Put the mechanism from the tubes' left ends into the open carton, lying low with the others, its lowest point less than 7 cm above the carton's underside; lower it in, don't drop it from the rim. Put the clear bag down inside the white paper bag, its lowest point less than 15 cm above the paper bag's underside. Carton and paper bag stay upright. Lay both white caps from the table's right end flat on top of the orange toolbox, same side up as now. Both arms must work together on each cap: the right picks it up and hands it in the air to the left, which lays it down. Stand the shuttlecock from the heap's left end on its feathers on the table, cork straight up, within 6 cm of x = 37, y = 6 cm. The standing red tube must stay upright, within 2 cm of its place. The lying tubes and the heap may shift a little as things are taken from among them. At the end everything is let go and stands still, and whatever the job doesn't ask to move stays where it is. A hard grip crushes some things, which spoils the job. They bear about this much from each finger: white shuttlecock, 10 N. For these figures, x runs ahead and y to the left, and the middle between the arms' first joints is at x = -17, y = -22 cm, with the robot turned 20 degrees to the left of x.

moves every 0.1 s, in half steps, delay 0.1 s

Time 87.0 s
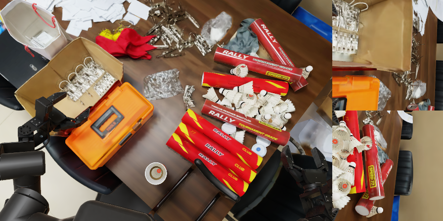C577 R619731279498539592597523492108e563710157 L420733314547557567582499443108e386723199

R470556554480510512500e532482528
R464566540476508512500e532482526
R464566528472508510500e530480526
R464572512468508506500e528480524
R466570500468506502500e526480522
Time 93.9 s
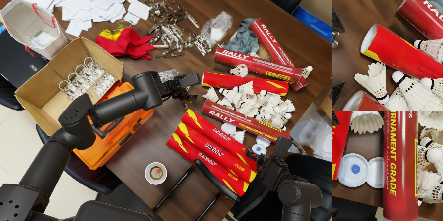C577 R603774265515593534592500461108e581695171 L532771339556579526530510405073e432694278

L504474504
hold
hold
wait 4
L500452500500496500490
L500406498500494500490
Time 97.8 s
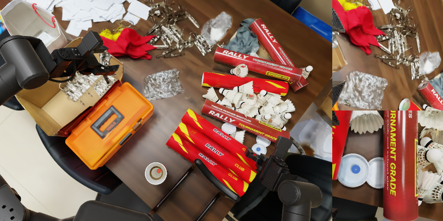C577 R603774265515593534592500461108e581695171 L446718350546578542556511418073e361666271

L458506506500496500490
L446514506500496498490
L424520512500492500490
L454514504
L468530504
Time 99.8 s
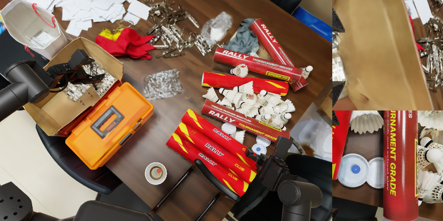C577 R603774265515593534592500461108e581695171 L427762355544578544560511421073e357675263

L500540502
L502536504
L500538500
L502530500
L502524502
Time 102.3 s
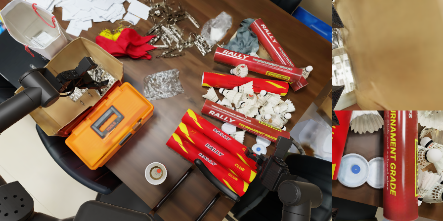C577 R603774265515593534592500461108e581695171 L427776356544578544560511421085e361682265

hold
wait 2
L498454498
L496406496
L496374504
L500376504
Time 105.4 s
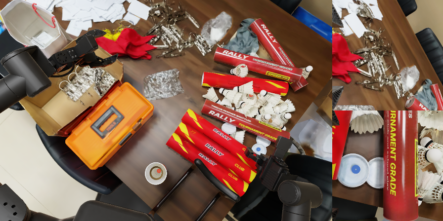C577 R603774265515593534592500461108e581695171 L456720365559555559544539419085e360670268

L656510450532536484500e538544520
L656504424532538482500e538544518
L648502400528538480500e536544514
L638498384524540478500e536542510
L620494374520538478500e534538508
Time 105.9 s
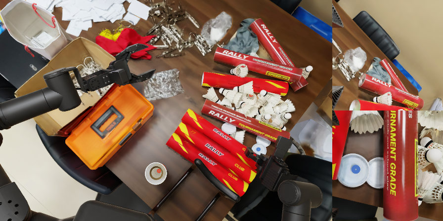C577 R603774265515593534592500461108e581695171 L495718345585526545524557421085e368680272

L596494380516534480500e530532506
L574494390510528482500e524526504
L550496416506520486500e518520502
L528498448504512492500e510512500
L512500478502506496500e506506500
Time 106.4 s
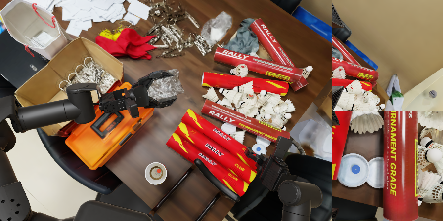C577 R603774265515593534592500461108e581695171 L512715321596510527516562423085e374686274

L504500494
L500502500
hold
hold
R504512504494502504471
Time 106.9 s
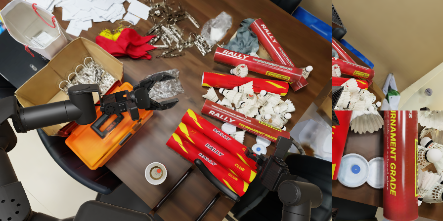C577 R603774265515593534592500461108e581695172 L513715320596509527516562423085e374687274

R506522508488506508471
R504524516488508510475
R500516516492504508488
R502518514490504506500
R504524512486506508500e504490556
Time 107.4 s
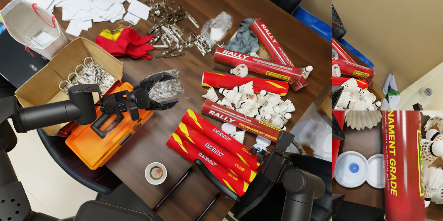C577 R604780267510597524590501457079e580696182 L513715320596509526515562423085e374687274

R502526514486506510500e504484562
R504516508490504504500
R502518508
R498526508
R500530506498500502500
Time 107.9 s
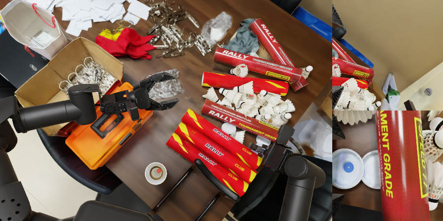C577 R605786269507598517589501454079e580695192 L513715320596509526515562423085e375687274

R498530506e500492520
R500528508e500492520
R504524502498500500500
R502512502498502500477
R496504504500500502477
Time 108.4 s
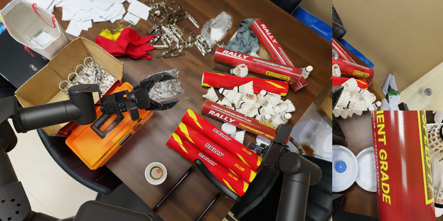C577 R606792270506599515589502454075e580695195 L513715320596509526515562423085e375687274

R498502502500500502482
R500502498498500500489
R500502498498500500489
R496502500500500500489
R500490502
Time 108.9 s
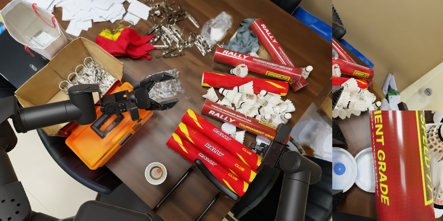C577 R606791270506599515589502454068e580695196 L513715320596509526515562423085e375687274

R500478502
R506468506
R506466508
R506466508
R506468506e514478498
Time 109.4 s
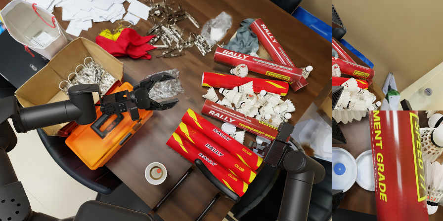C577 R606786271505599515589502454068e581693196 L513715320596509526515562423085e375687274

R506468506e516476498
R508468500
R502468502
R504468502
R504466504
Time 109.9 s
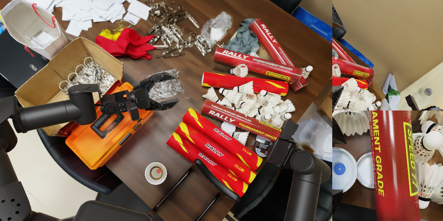C577 R606778271505599515589502454068e583689195 L513715320596509526515562423085e375687274

R504468504
R504480504e510480498
R504490502e510482498
R506496498
hold
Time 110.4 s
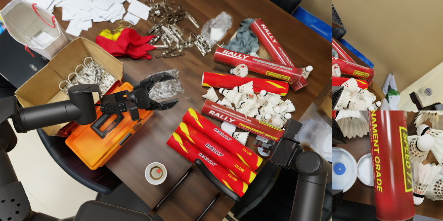C577 R606775271505599515589502454068e585687195 L513715320596509526515562423085e375687274

hold
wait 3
R470486538506492500490e496502514
R388442632522468498490e484506548
R281374729542442496490e468506590
R334400662532458498490e476502568
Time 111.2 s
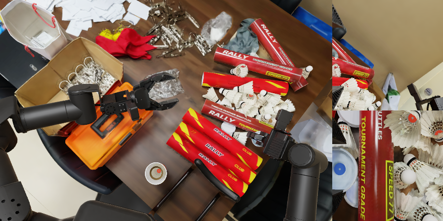C577 R586763295503595530596505473068e582687203 L513715320596509526515562423085e375687274

R300362655538452494490e470490578
R238310659548438486490e458476600
R280348617538450496490e464482580
R336372560530462492490e472478558
R374400536524472490490e476480546
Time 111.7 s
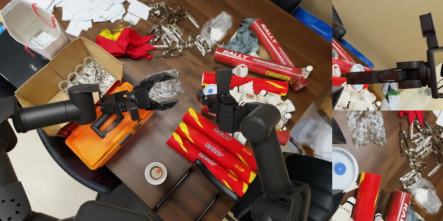C577 R539730324493583556599500512068e575684221 L513715320596509526515562423085e375687274

R400430524518478498490e482486532
R484486506504496498490
R504502500
hold
hold
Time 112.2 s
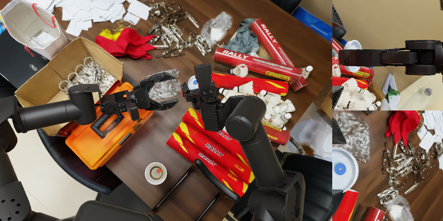C577 R527720327488578561598498521068e572682225 L513715320596509526515562423085e376687274

hold
L530500506500498500500
L554500512500496498500
L558494512
L530496512
L524496514
L526500514
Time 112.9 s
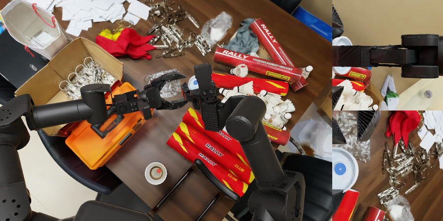C577 R527721327488578561598498521068e572682225 L523716322596508528517561423085e384690277

L528498510
L522500510
L518500510
L514500508
L512498508
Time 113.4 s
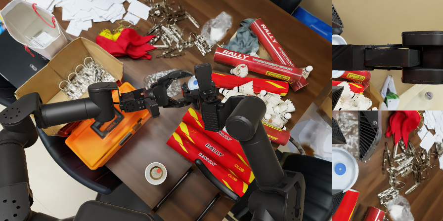C577 R527721327488578561598498522068e572682225 L529716324596508528517561423085e389691278

L510498508
L510498508
L510500508
L508498506
L504498504500500500469
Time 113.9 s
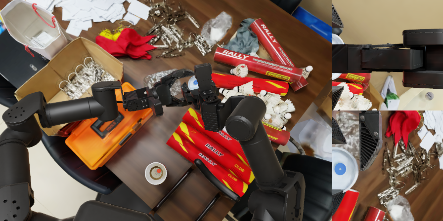C577 R527721327488578561598498522068e572682225 L531716325596508528517561423085e391692279

L500498502500500500469
L500496502500500500476
L500496502500500500489
L500496502500498500489
L500496502500498500489
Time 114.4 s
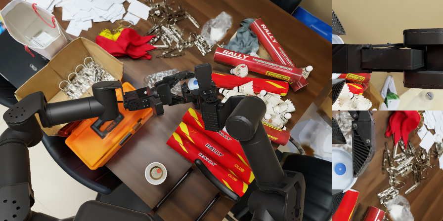C577 R527720327488578561598498521068e572682225 L531717325596509528517561423067e392692279

hold
hold
hold
hold
R500500500500500500514
R500500500500500500510
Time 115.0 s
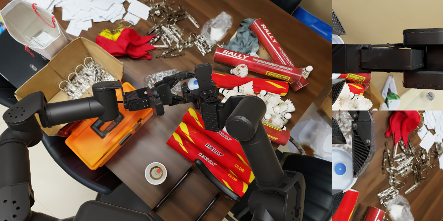C577 R527720328488578561598498521069e572682225 L531716325595509528517561423067e391692279

R500502498500500500507
R500502498 L500506498
R500500500 L500506498
L500504498
L500504498
L500504498
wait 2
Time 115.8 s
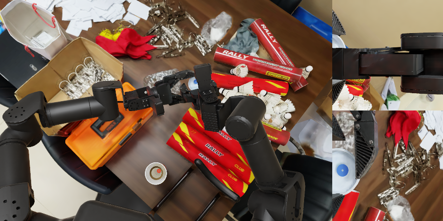C577 R526721327488578561598498522077e572682225 L531716325595508529518561423067e390692278

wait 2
L478516508494492496490
L456530514490484494490
L436528506484476492490
L428514496482472490490
L454504490488484494490
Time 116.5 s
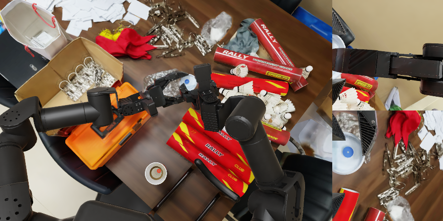C577 R526721327488578561598498522077e572682225 L520720327590506543534552422067e384694275

L454508492488482494490
L438508498484472490490
L458514492488484496490
L460514494490484496490
L442512502486474490490
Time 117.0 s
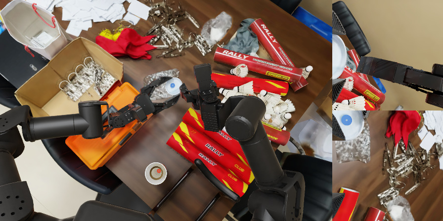C577 R526721327488578561598498522077e572682225 L508722326582506557550541424067e375695269

L456516498488482494490
L458516496488484494490
L440514502484474490490
L456516498488482494490
L458512496490484494490
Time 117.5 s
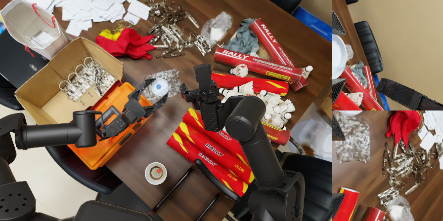C577 R526721327488578561598498522077e572682225 L495727326571509570566529430067e370696264

L440512502486474490490
L456514498488482494490
L458514496488484494490
L438514502484474492490
L456514498488482494490
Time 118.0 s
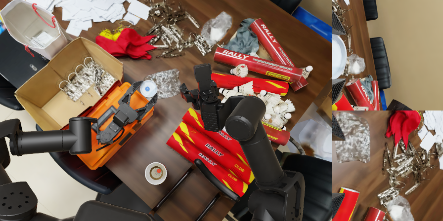C577 R526721327488578561598498522077e572682225 L481731326556514582580516443067e366696259

L458512496490482494490
L440516500486474492490
L458514498488484494490
L462514498488482492490
L446518502484472490490
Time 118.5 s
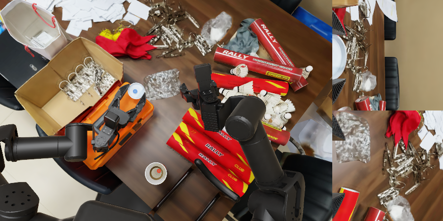C577 R526721327488578561598498522077e572682225 L470734326542520589590505456067e363696256

L450542496488482494490
L460554496496494498490
L460560498
L476544498
L490532500
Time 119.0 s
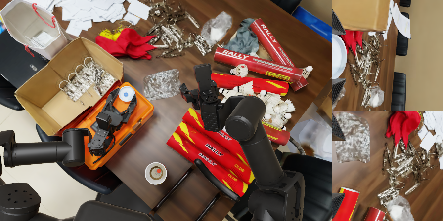C577 R526721327488578561598498522077e572682225 L460745326535524591593500464067e361698252

L498516500500498500514
L500506498500498500511
L500502498500500500508
hold
hold
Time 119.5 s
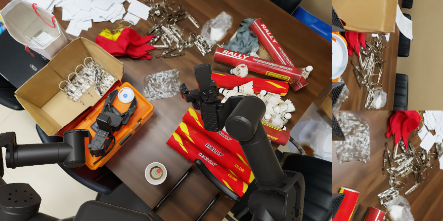C577 R526721327488578561598498522077e572682225 L460747325535524591593500464076e361698252

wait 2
L498452502500500500510
L498404500500500500510
L504418504502500498507
L506468504
hold
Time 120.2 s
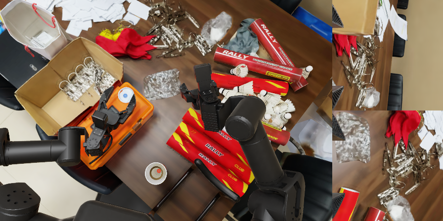C577 R526721327488578561598498522077e573682225 L460736325535524591593500464085e358693253

hold
hold
R536530494494508502500e508504486
R634606468478526506500e528514452
R752694411458548508500e550520412
R686644423468536504500e534514436
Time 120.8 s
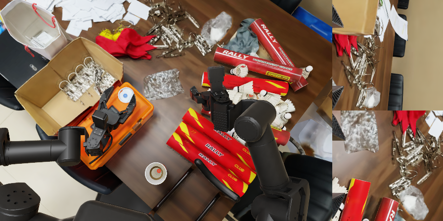C577 R552739321494585552600504505077e577683218 L460736325534524591593500464085e358693253

R708652373464542502500e534508426
R755672307458552506500e540500404
R710628337466542498500e532496424
R648582352476532500500e522492440
R606558382484524504500e516494454
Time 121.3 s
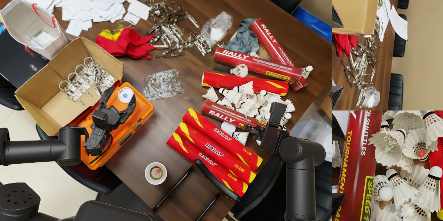C577 R598770288504596528596504471077e585684200 L460736326534524591593500464085e358693253

R588540408486518496500e510494468
R508510482
R490504502
R492502500
R494502500
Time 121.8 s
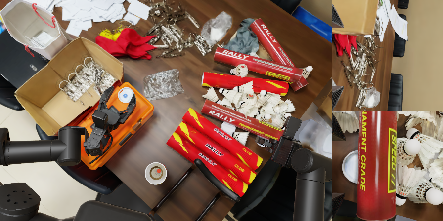C577 R610775276509597521593499463077e586683195 L460736326534524591593500464085e359693253

R494502500
R496502500
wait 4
L508496502502502500500e502500502
L528482508508512500500e506500508
L556466512516524498500e512498518
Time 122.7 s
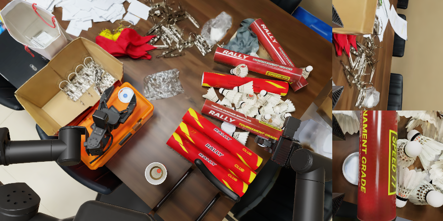C577 R610775276509597521593500463077e586683195 L463734326538522590592501461085e360693255

L578452516524532500500e518498528
L598444512530540502500e526496536
L608438506534546506500e530490542
L612440498536550510500e532484546
L610446490538552514500e532480548
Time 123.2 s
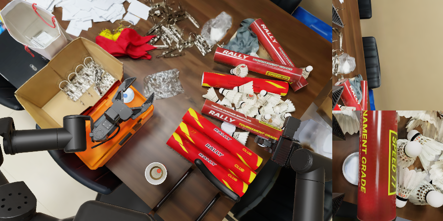C577 R610775276509597521593500463077e586683195 L488720327570502572570518431085e365691263

L600458482538552520500e532474548
L586472478536550524500e530470546
L570484480534544526500e530468542
L552496486530536526500e526468536
L538502490526530524500e522472530
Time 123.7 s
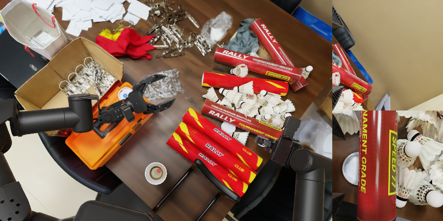C577 R610775276509597521593500463077e586683195 L509715321593503536529552420085e373685273

L524506494520522520500e516478522
L512504498512512512500e510486512
L504504500504504506500e504494504
L500504498
L500502496
